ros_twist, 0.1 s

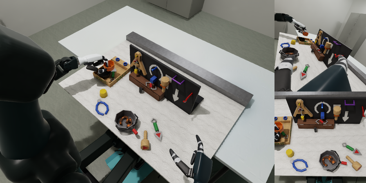R 382 -349 257, 48 88 -6, 83 -43 36, 95, tips -2 28 199, 4 137 199, -12 80 139, -35 88 135, -57 99 133. L 518 271 141, 24 -70 -67, 97 14 20, 2, tips -14 97 188, -7 153 171, 5 111 123, 28 117 119, 51 127 115. Camera 28 -422 942, 47 43 -77, 67 -74 0

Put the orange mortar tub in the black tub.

right_twist: {linear: {x: 0.000, y: 0.000, z: 0.000}, angular: {x: 0.00, y: 0.00, z: 0.00}}
right_gripper: {position: 0.095}
right_thumb: {thumb_x: 0.000, thumb_y: 0.000, thumb_z: 0.000}
right_index: {index_x: 0.000, index_y: 0.000, index_z: 0.000}
right_middle: {middle_x: 0.000, middle_y: 0.000, middle_z: 0.000}
right_ring: {ring_x: 0.000, ring_y: 0.000, ring_z: 0.000}
right_little: {little_x: 0.000, little_y: 0.000, little_z: 0.000}
left_twist: {linear: {x: 0.001, y: 0.092, z: -0.009}, angular: {x: 0.02, y: 0.07, z: 0.15}}
left_gripper: {position: 0.000}
left_thumb: {thumb_x: 0.000, thumb_y: 0.000, thumb_z: 0.000}
left_index: {index_x: 0.000, index_y: 0.000, index_z: 0.000}
left_middle: {middle_x: 0.000, middle_y: 0.000, middle_z: 0.000}
left_ring: {ring_x: 0.000, ring_y: 0.000, ring_z: 0.000}
left_little: {little_x: 0.000, little_y: 0.000, little_z: 0.000}
